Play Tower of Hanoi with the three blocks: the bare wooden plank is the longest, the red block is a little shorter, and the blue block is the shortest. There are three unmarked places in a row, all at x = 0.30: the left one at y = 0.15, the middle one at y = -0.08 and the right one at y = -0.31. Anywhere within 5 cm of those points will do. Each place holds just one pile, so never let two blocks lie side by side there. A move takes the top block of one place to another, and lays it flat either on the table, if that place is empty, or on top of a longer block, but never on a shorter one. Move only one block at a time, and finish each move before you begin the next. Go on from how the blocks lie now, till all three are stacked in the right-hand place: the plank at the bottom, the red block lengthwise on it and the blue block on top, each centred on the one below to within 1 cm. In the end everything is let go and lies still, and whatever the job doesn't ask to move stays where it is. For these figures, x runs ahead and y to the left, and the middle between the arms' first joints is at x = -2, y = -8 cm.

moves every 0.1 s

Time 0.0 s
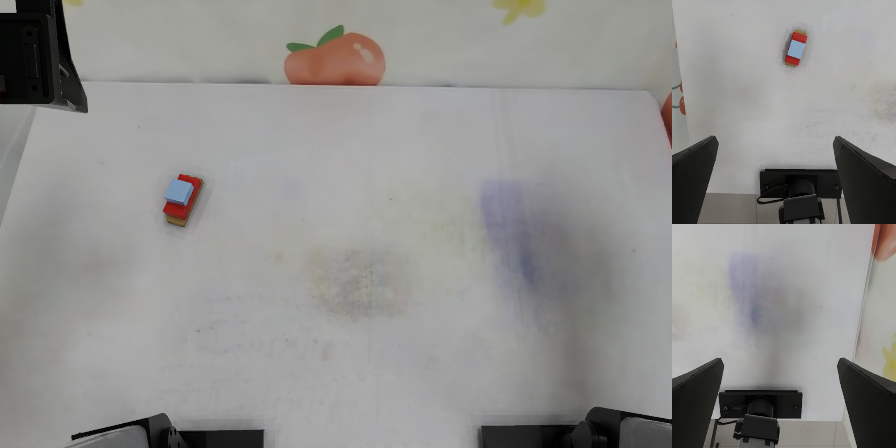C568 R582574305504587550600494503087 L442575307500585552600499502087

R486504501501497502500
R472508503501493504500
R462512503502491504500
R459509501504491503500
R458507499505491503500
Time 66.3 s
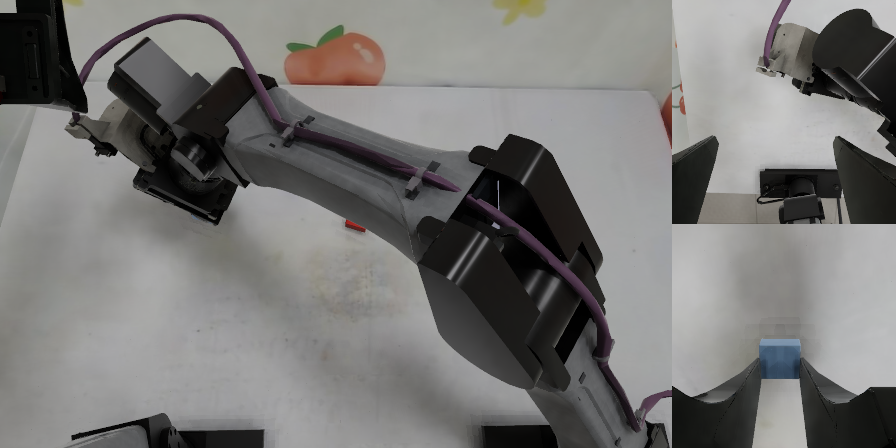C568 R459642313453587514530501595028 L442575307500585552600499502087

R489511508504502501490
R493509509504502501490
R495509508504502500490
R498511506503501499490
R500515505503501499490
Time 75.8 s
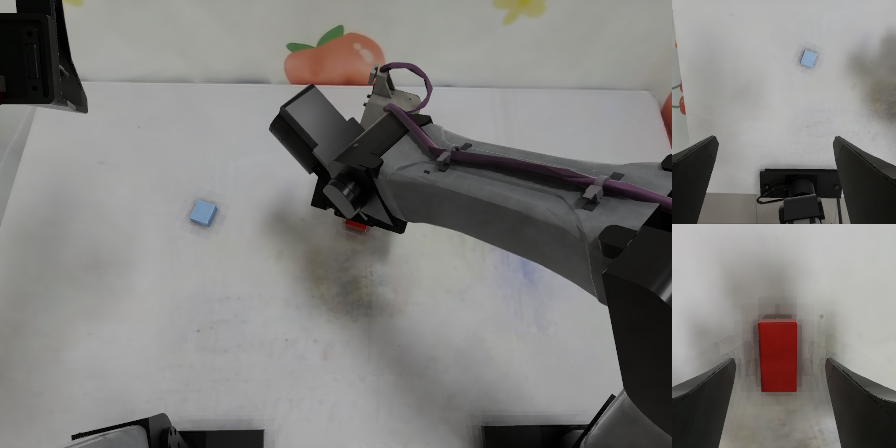C568 R513647315519585549595497468068 L442575307500585552600499502087

R499511498
R500509498
R499505499
R499502500
hold
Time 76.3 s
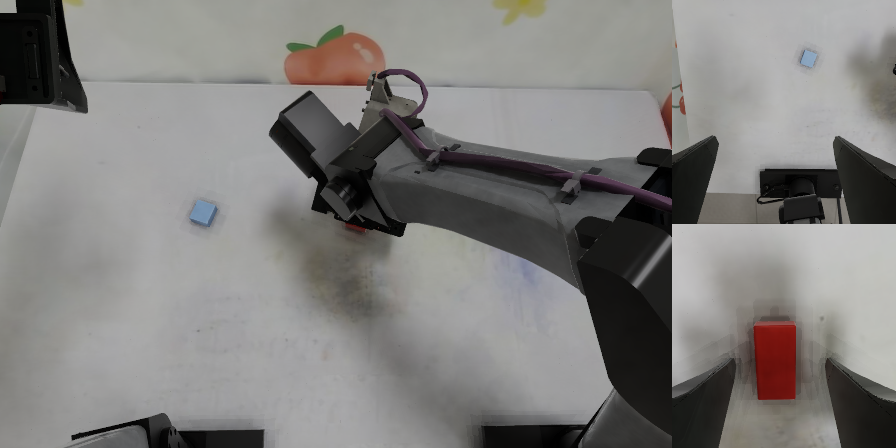C568 R513650315520586548595495468068 L442575307500585552600499502087

hold
hold
R499500500500500500460
R499499500500500500460
R499499500500500500460
R499499500500500500471
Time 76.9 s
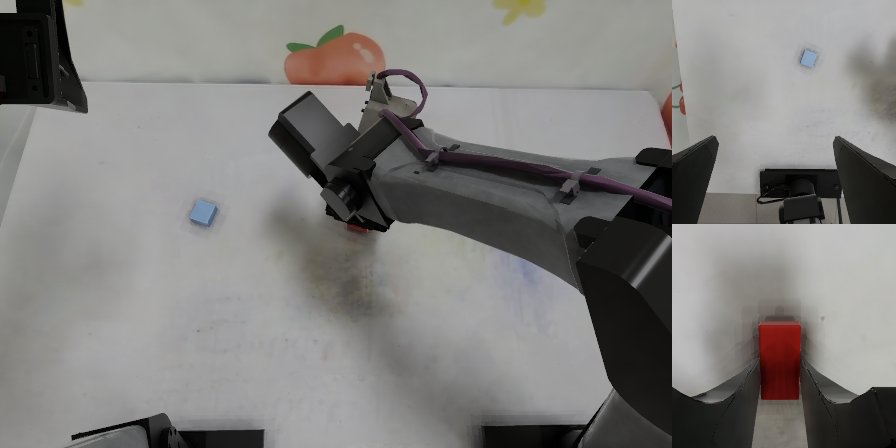C568 R513650315520586548595495468029 L442575307500585552600499502087

R499499500500500500472
R499499500500500500472
R499499500500500500472
R499485500
R499471501
R505461504
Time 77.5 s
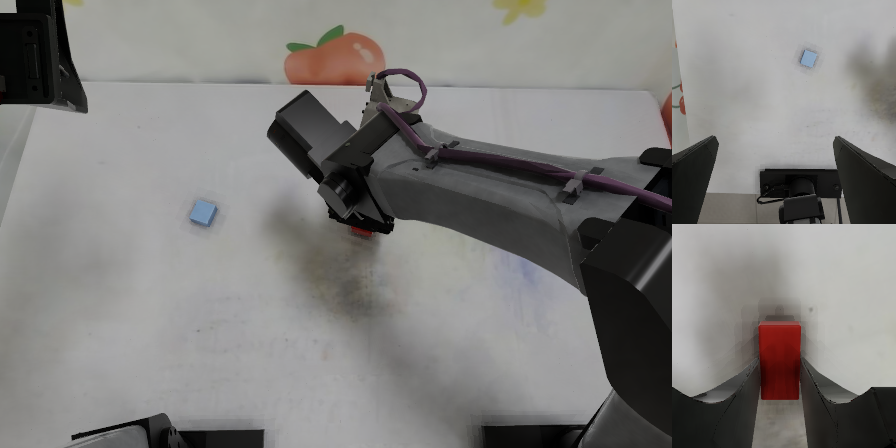C568 R514648313523586545595491469029 L442575307500585552600499502087

R509454508504500504490
R520456508504499505490
R529461510504499505490
R538472507502499503490
R542484501
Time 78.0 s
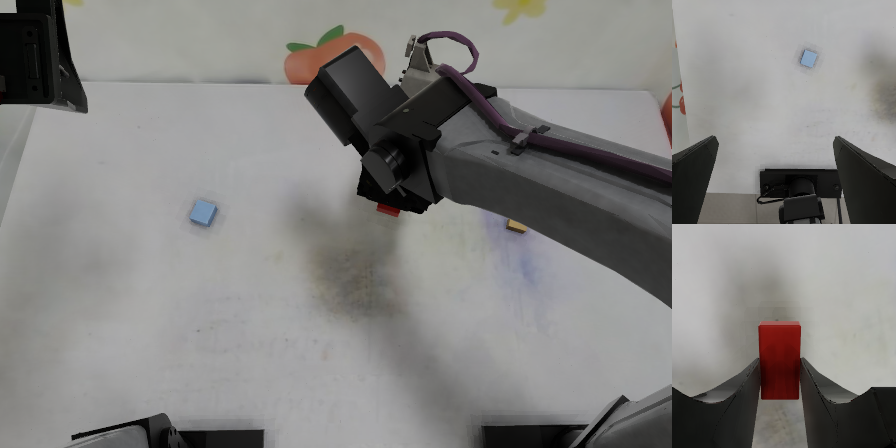C568 R524637316522585547594494467029 L442575307500585552600499502087

R542490499500496501490
R541490500500496502490
R541490499500495502490
R540491500500495502490
R540493498500495502490
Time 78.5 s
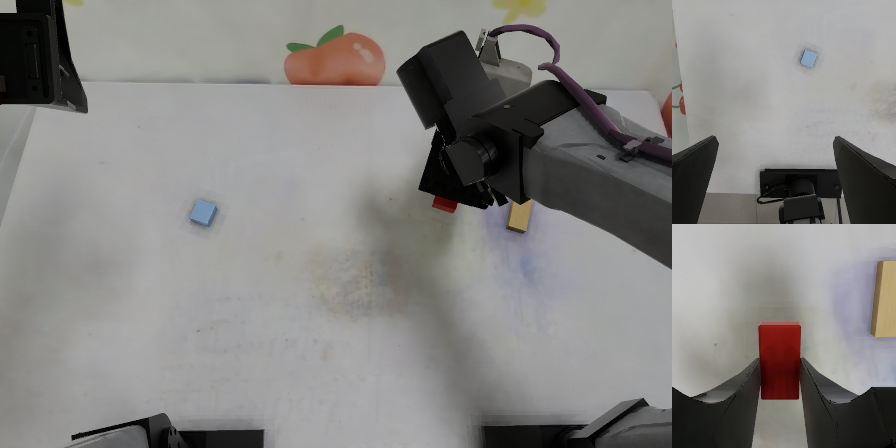C568 R541636317522586547594494466029 L442575307500585552600499502087

R540494499500495502490
R540495498500495502490
R539495499501494502490
R538497498501494502490
R537499498501493502490
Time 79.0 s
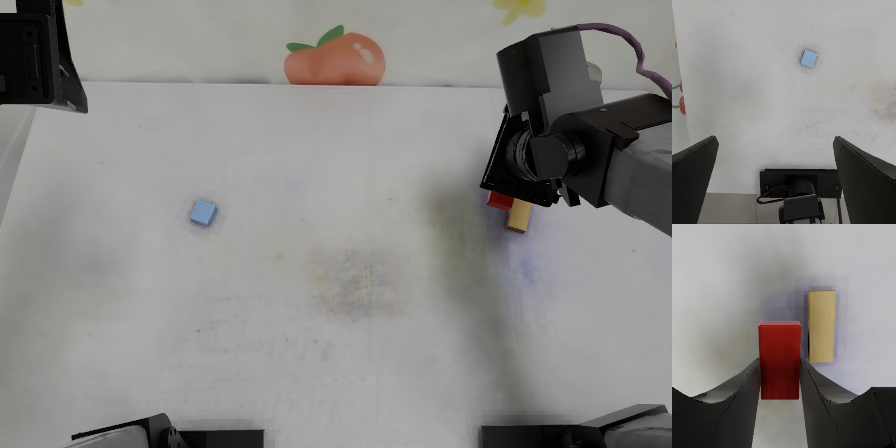C568 R559636317522586547594494466029 L442575307500585552600499502087

R524498497500494502490
R519502497500493502490
R515505499501494502490
R518507498501495502490
R511509497501496502490
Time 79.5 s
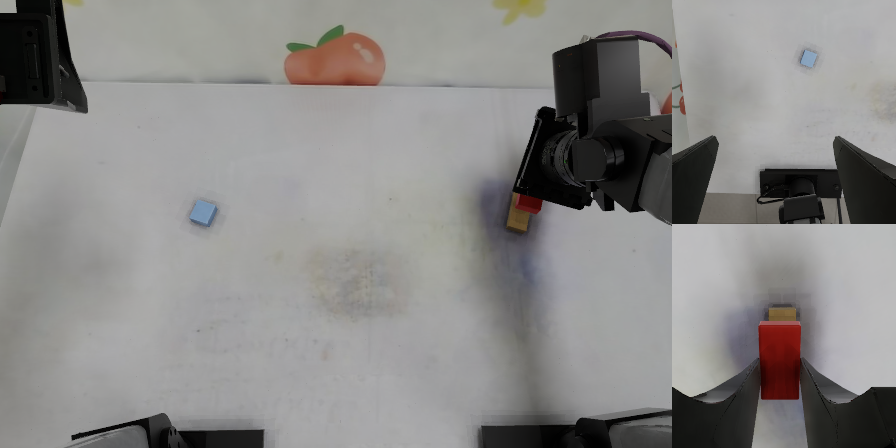C568 R568640318521586547595494468029 L442575307500585552600499502087

R504510497501496502490
R499510497500496502490
R500510497500497502490
R500511497500497502490
R500512495499498502490
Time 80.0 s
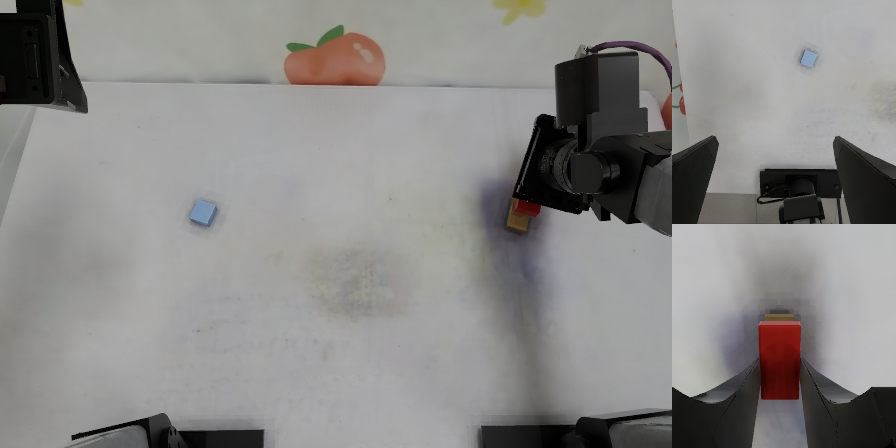C568 R569643318520585549595495470029 L442575307500585552600499502087

R500512495499498502490
R500511496499498502490
R500508497499498502490
R500505497499498502490
R500503497
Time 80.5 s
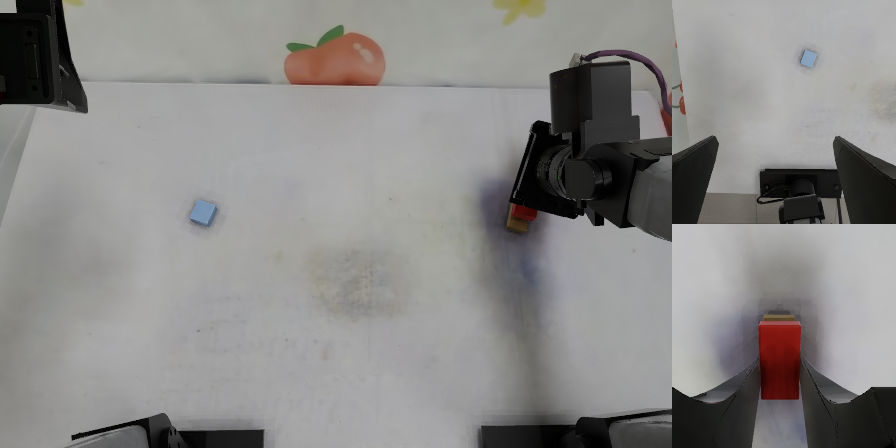C568 R569645318520585548595495470029 L442575307500585552600499502087

R500503497
R500503497
R500503497
R500501498
hold
hold
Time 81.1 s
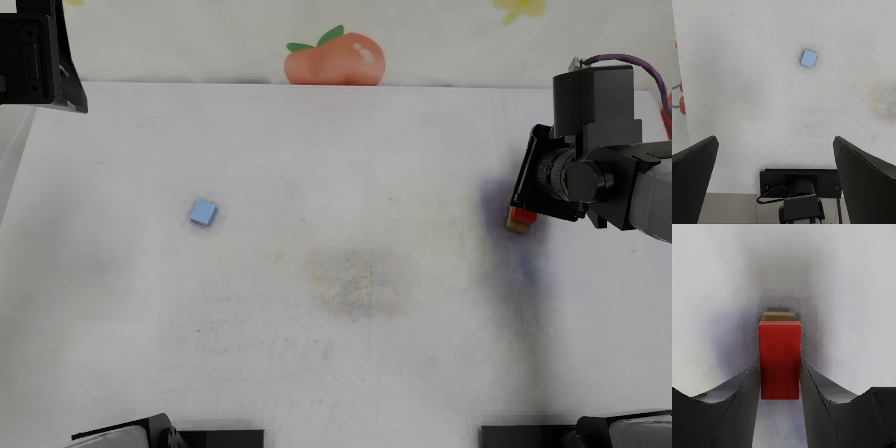C568 R569646317518586548596496471029 L442575307500585552600499502087

hold
hold
hold
R499500499
R497501498
R498501498500501500524
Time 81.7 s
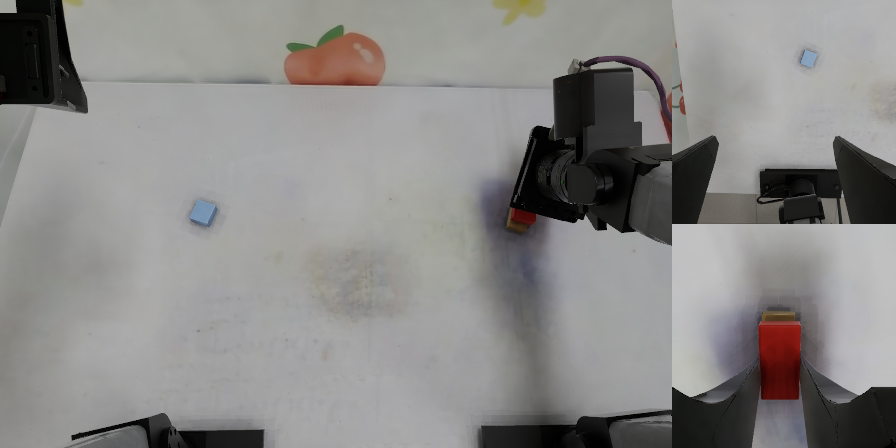C568 R569647317517586548596496472030 L442575307500585552600499502087

R498500498500501500524
R498500498500501500520
R498499499
R498499499
R498499500
hold
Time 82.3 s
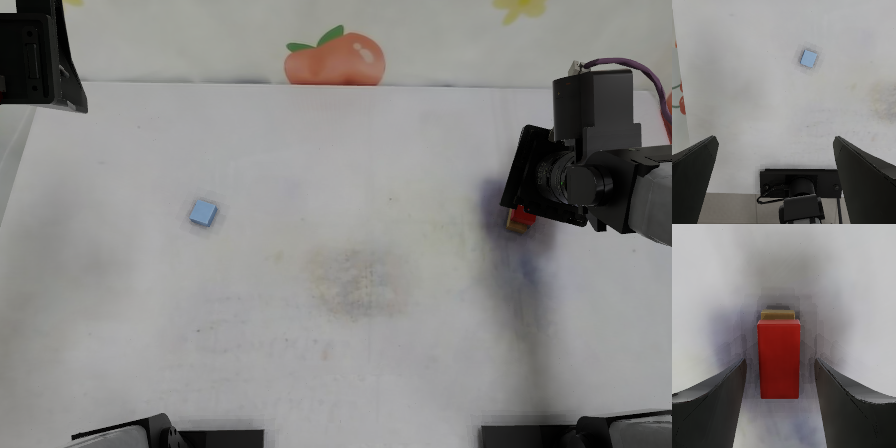C568 R569647316517586548596497471052 L442575307500585552600499502087

R500484500500500500517
R500470500500500500517
R487462505503494500509
R474459515507489500500
R463470511505484500500
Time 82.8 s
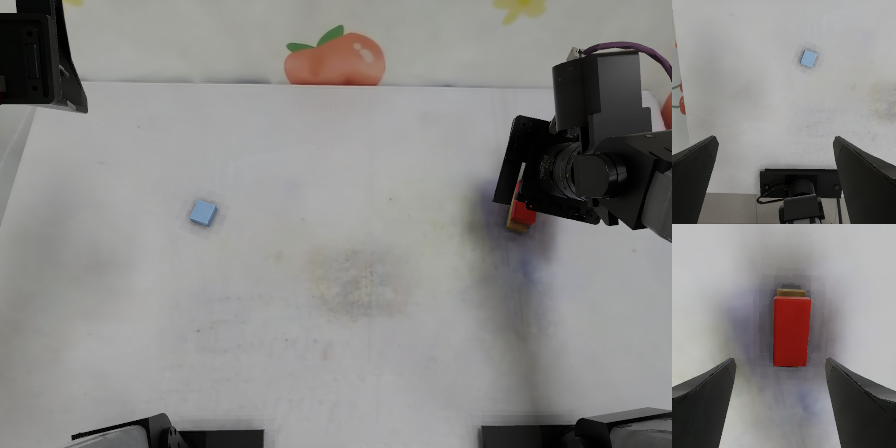C568 R564639314515587547597496477068 L442575307500585552600499502087

R459479508503482500500
R458484506502482500500
R456485506502481501500
R455488506502481501500
R454491505501481501500
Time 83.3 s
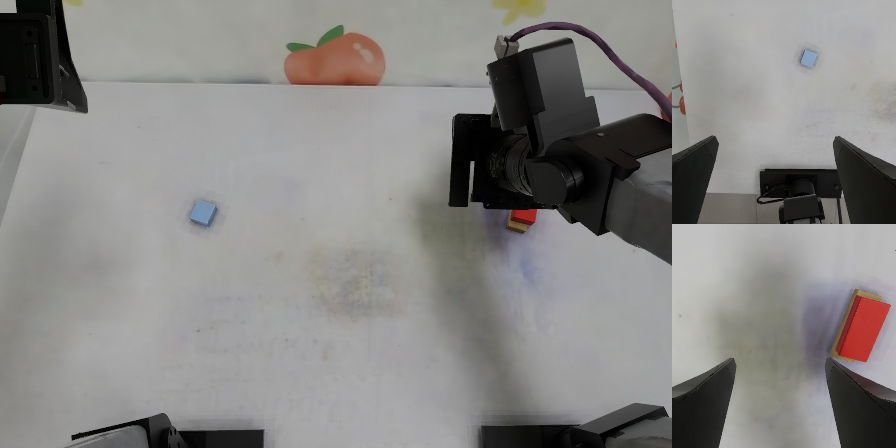C568 R547635315503586552600497500068 L442575307500585552600499502087

R454495504500481500500
R454496503499481500500
R453497503499481500500
R453496503499481500500
R453498502499480500500
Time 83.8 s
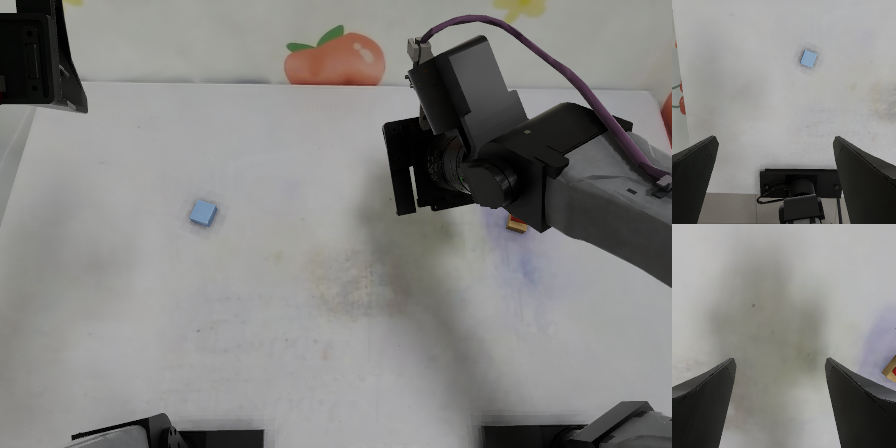C568 R530634315491586551597497523068 L442575307500585552600499502087

R453498502499480500500
R452498502500480500500
R451498502500480500500
R451499501500480500500
R451499501500480500500
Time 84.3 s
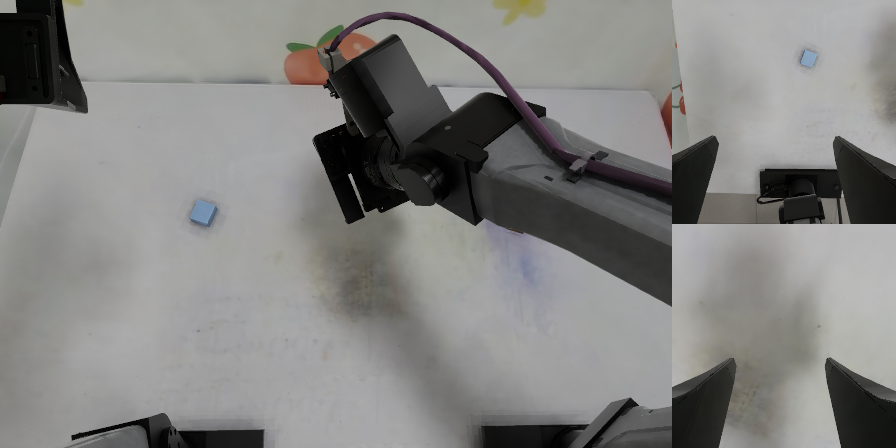C568 R512633315479586548589496545068 L442575307500585552600499502087

R452500501499480500500
R451500501499479500500
R452501500499479500500
R451501499499479500500
R451502498499479500500
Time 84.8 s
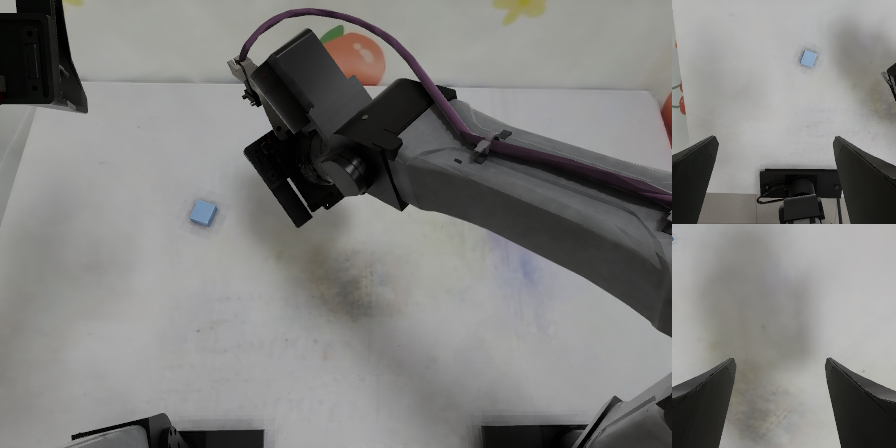C568 R494633316469586541576496565068 L442575307500585552600499502087

R451503498500479500500
R451504498499479500500
R451505497499478500500
R451506498499478500500
R452507497499478500500
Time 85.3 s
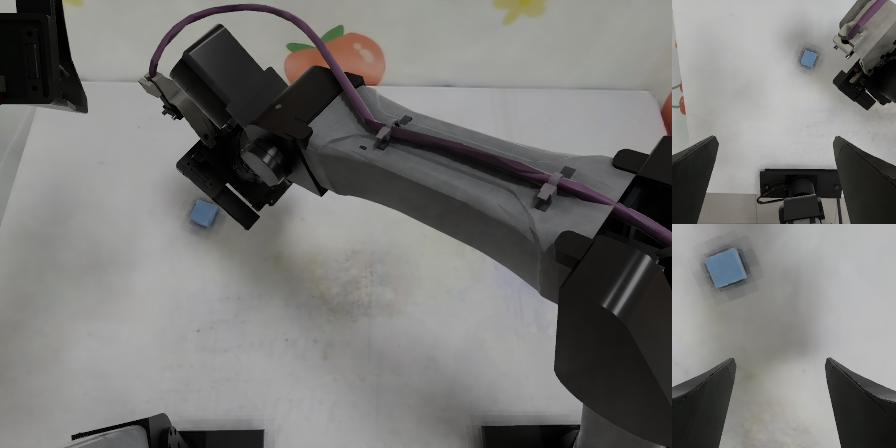C568 R476634316460586532558496581068 L442575307500585552600499502087

R466507497500484500500
R469508497500485500500
R471508498499486500500
R468508499499486501500
R476509496499488500500
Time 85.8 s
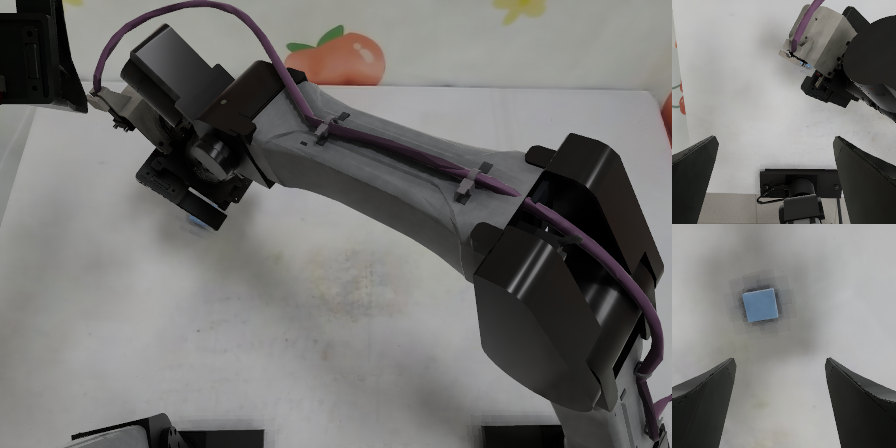C568 R465636316456586526546496589068 L442575307500585552600499502087

R481511496499489500500
R484512497499490500500
R485514498499491500500
R486514497499492500500
R486513497499492500500
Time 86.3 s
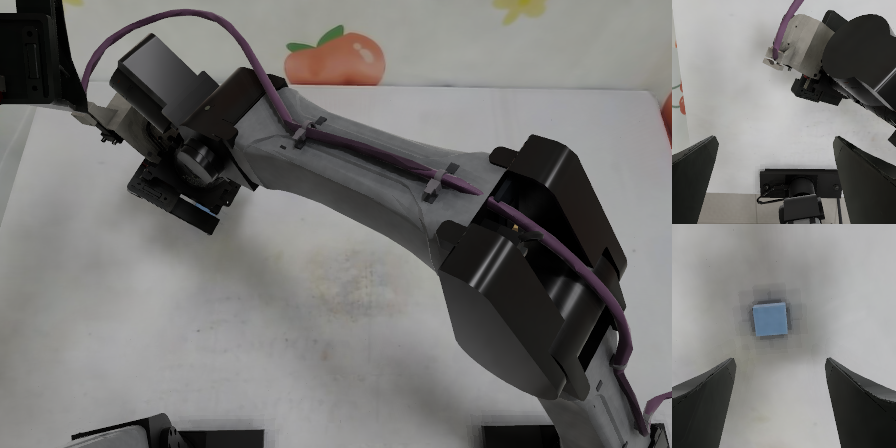C568 R462639316455586523539496592068 L442575307500585552600499502087

R485511497499492501500
R484511498499493501500
R486510498499493501500
R488509498499494501500
R490507498499495501500
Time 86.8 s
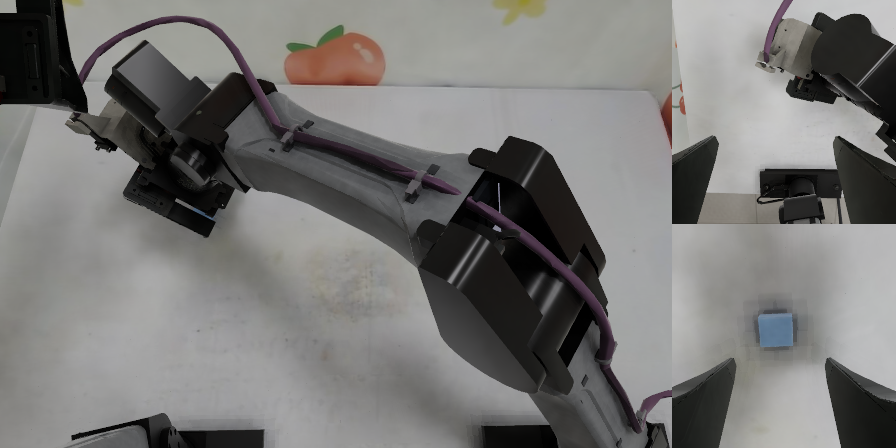C568 R460641315454586521535496594068 L442575307500585552600499502087

R491505498499496501500
R491505498499496501500
R491506499499496501500
R494506498499497500500
R497504498
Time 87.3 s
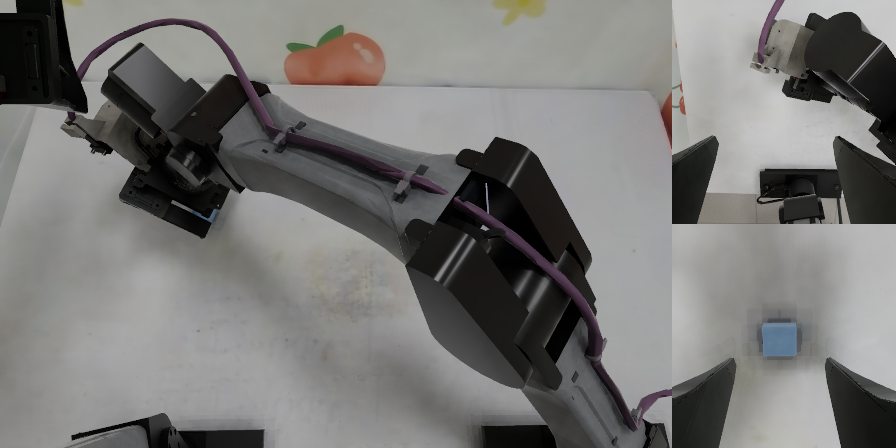C568 R458643315453586519533497595068 L442575307500585552600499502087

hold
hold
hold
hold
hold
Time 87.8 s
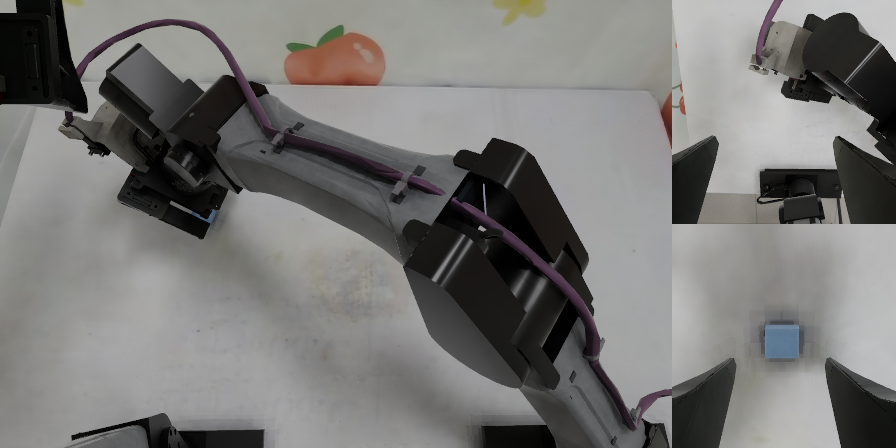C568 R457642315452586518532497595068 L442575307500585552600499502087

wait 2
R500506501
R499510501
R499514501
R499514501
R500511499
R502512498
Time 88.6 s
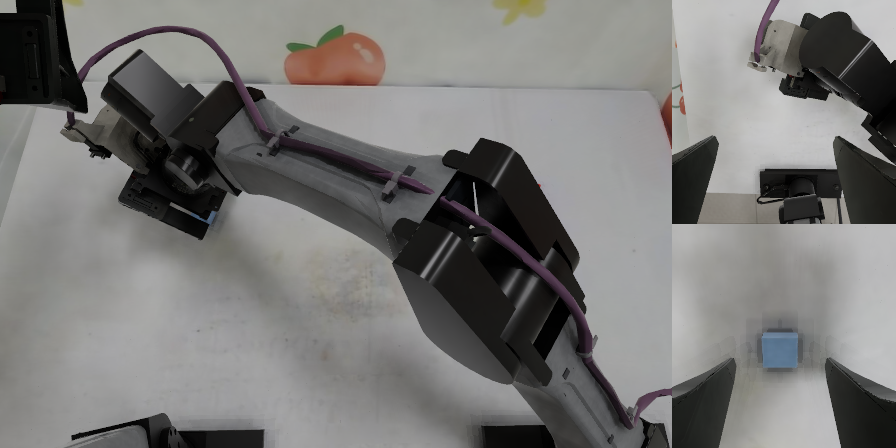C568 R456645316452586519532497595068 L442575307500585552600499502087

R503514498
R504518498
R505520496
R506518496
R506514496
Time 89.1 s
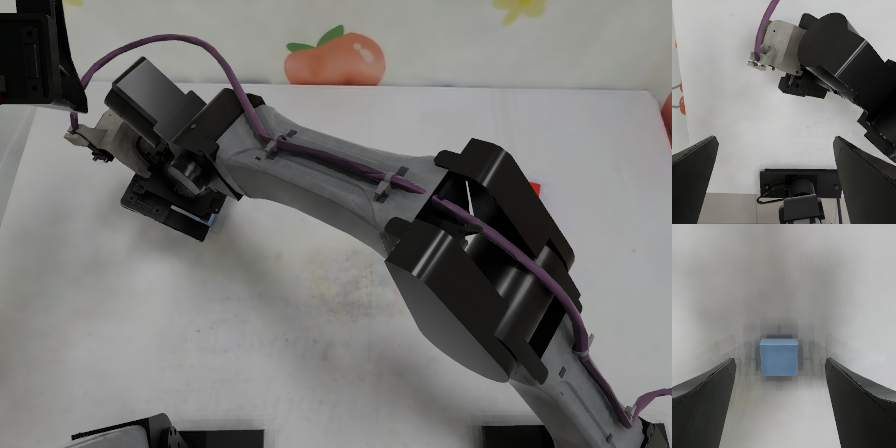C568 R456647316451585519532497595068 L442575307500585552600499502087

R505511497
R504510497
R505510497
R505510497
R504508497
R502504499
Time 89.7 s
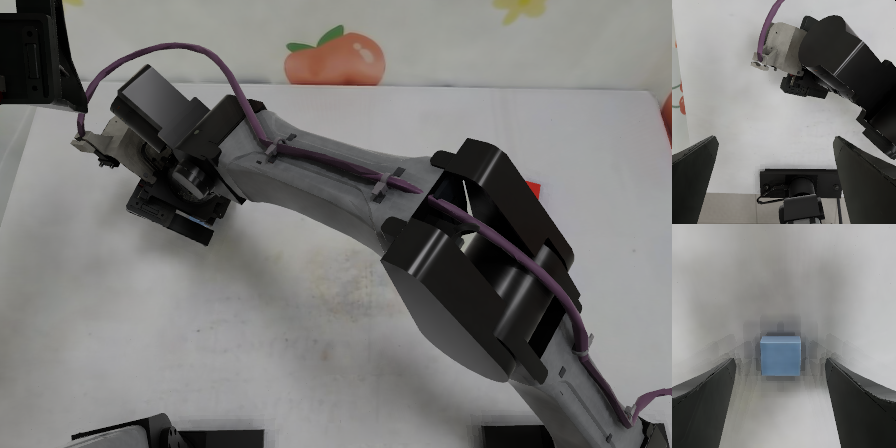C568 R457649315452586518532497595068 L442575307500585552600499502087

hold
hold
hold
hold
hold
R500500500500500500460
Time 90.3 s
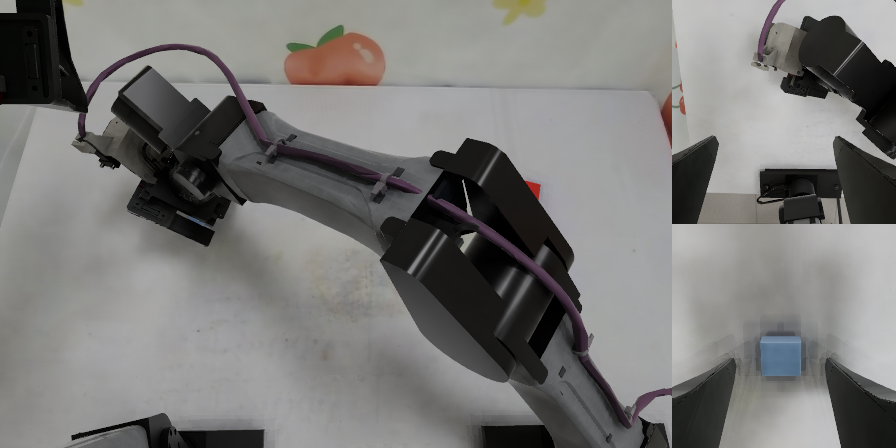C568 R457650315453586518532497595059 L442575307500585552600499502087

R500500500500500500460
R500500500500500500460
R500500500500500500471
R500500500500500500473
R500500500500500500473
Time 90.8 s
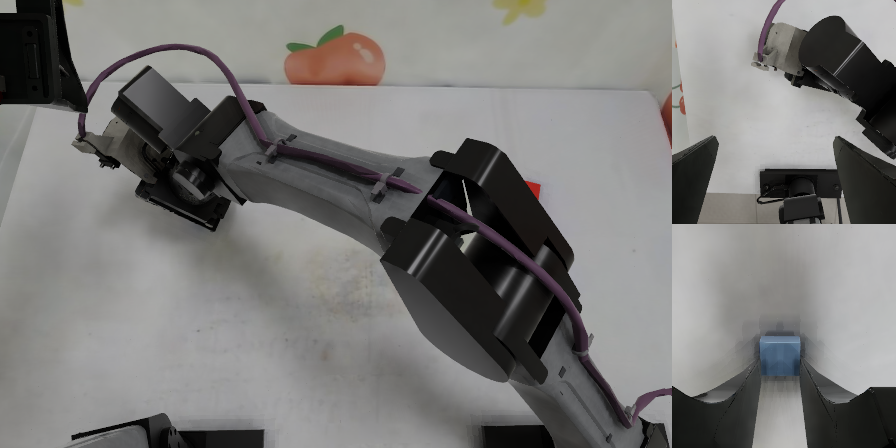C568 R457650315453586518532497595028 L442575307500585552600499502087

R500500500500500500473
R500486500
R500471500
R507460501
R510450505503500504490
R520447507504500505490
R528443507505499506490
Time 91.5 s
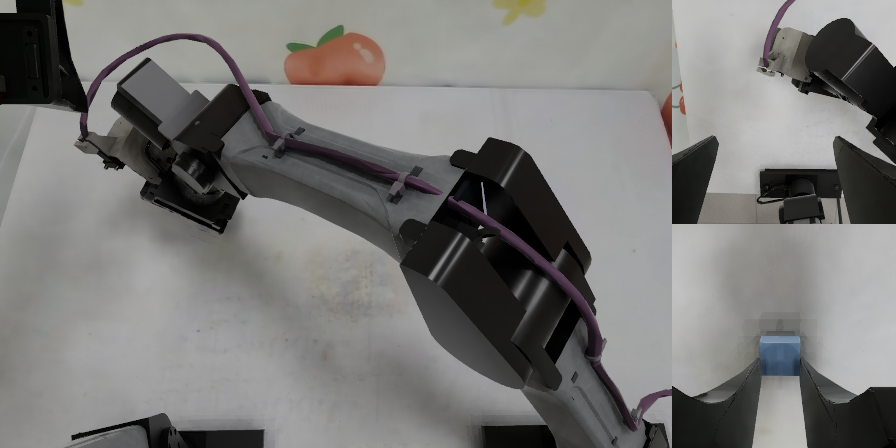C568 R462644313457589516531499595028 L442575307500585552600499502087

R538450509504500506490
R542461509503500505490
R542469507502499505490
R540471506502498505490
R540470505503498505490
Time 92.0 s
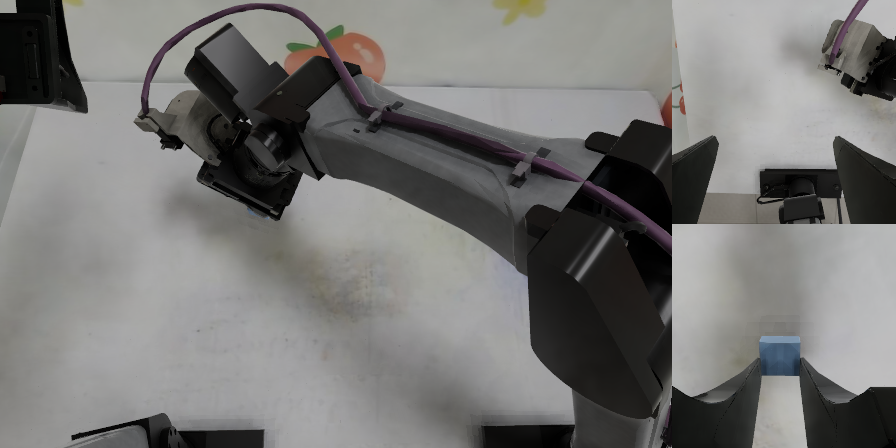C568 R480638314457589515533499595028 L442575307500585552600499502087

R539470506504498506490
R539472506504498506490
R539474505504497506490
R539476505504497505490
R539477505504497505490
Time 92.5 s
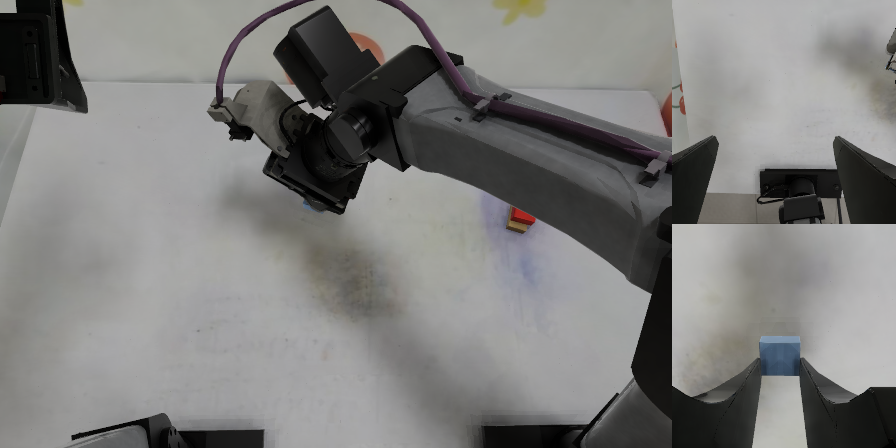C568 R498636315456589516533500594028 L442575307500585552600499502087

R539478505504497505490
R540479503504497505490
R541481502503497505490
R541481501503497504490
R541483501503497504490
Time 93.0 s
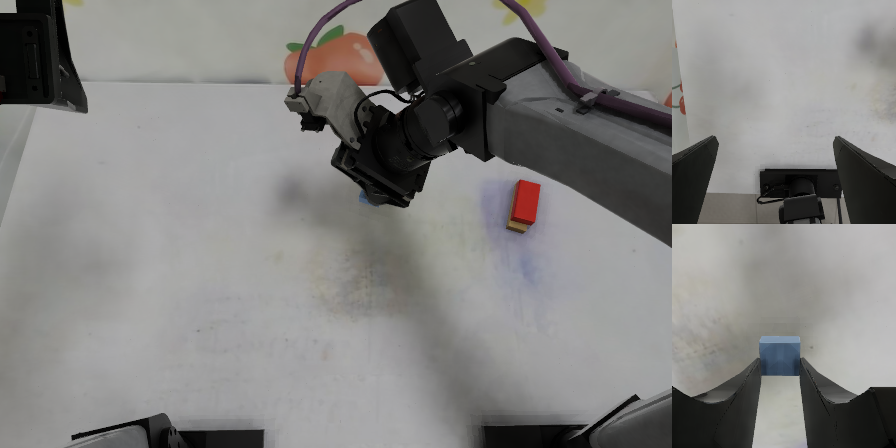C568 R516634316455588516533500594028 L442575307500585552600499502087

R540483501504496504490
R541484501504496504490
R541484501504496504490
R540485501504496504490
R539485501504496504490
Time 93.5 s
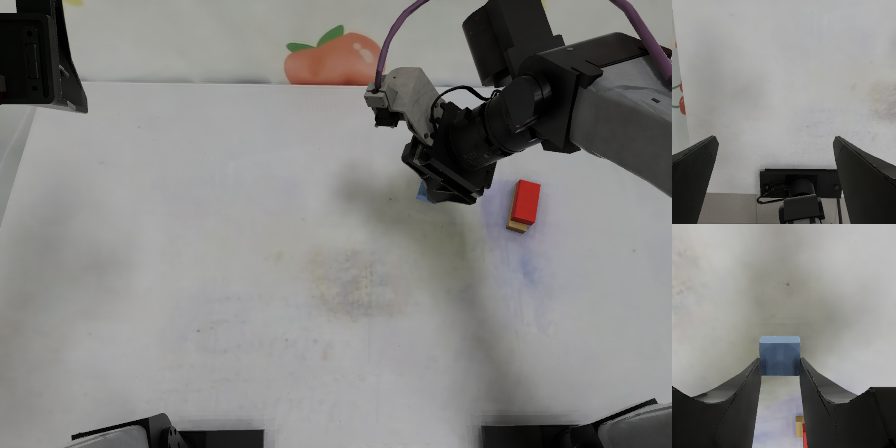C568 R534634317455588516534501594028 L442575307500585552600499502087

R539486500504496504490
R539487501505495504490
R539487501505495504490
R539488501505495504490
R538489502506495503490
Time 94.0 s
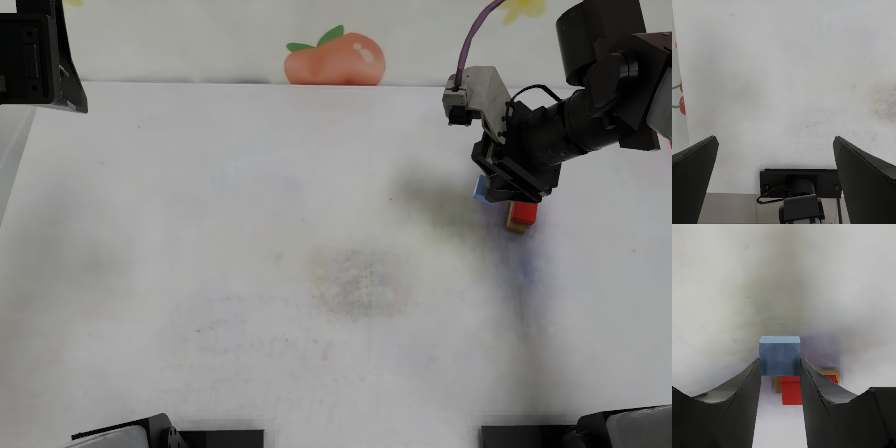C568 R552634317454587515533502594028 L442575307500585552600499502087

R537491503506496503490
R523490503506496503490
R521495503505496503490
R519498502503496503490
R522501502502497503490
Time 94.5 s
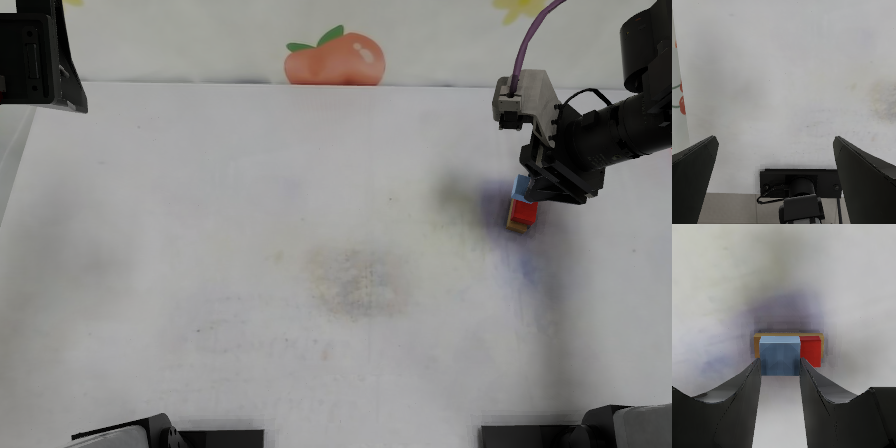C568 R564635317453587516532499595028 L442575307500585552600499502087

R513499502502498503490
R505500503503498502490
R500502503503498503490
R499506501502499503490
R499507500
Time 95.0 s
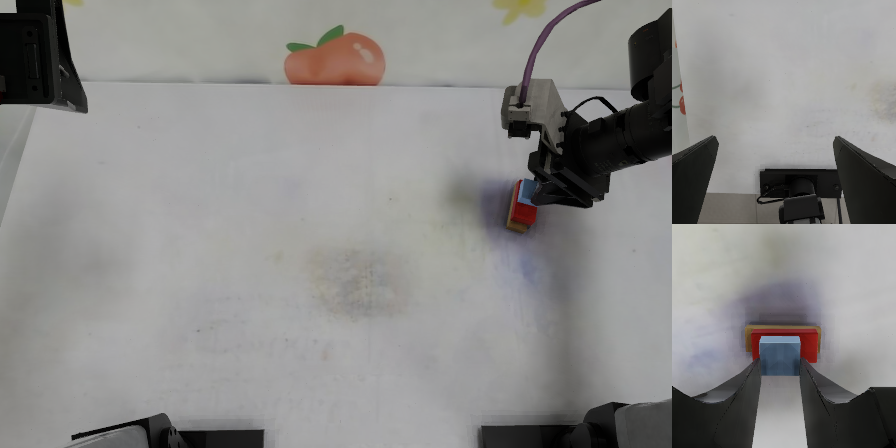C568 R566638318452586516529498596028 L442575307500585552600499502087

R500506499
R500505500
R500505500
R500505500
hold
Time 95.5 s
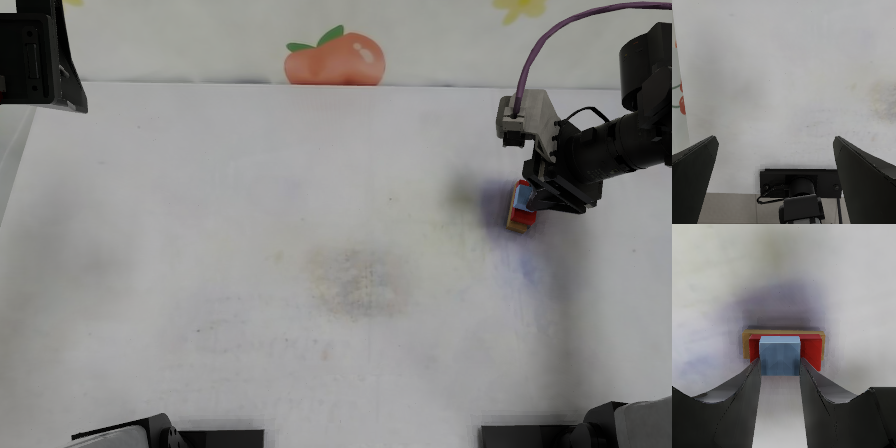C568 R566642318452586516529498596028 L442575307500585552600499502087

hold
R500497500
R500496501
R500496501
R499497501
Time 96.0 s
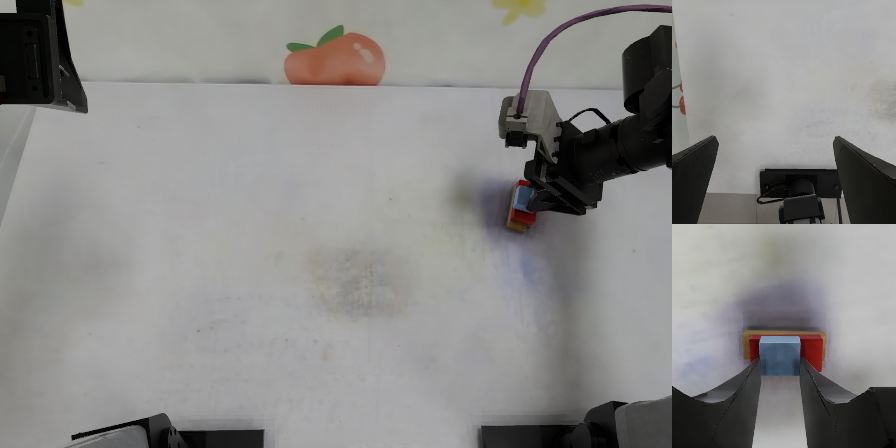C568 R566642318451585516530499596028 L442575307500585552600499502087

R499497501
R500497500
R500498500
R501498500
R501498500
R500498500
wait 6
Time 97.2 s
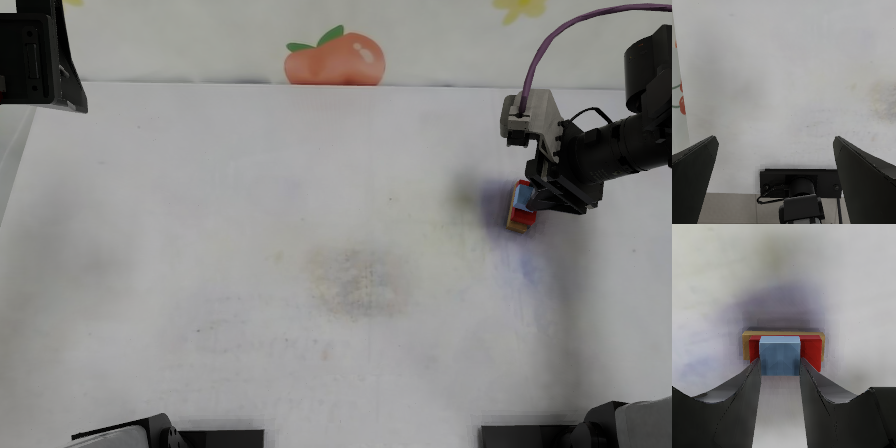C568 R566642318450585517530498595028 L442575307500585552600499502087

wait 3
R502501500
R504502501
R505502501
R507503502
R506503502
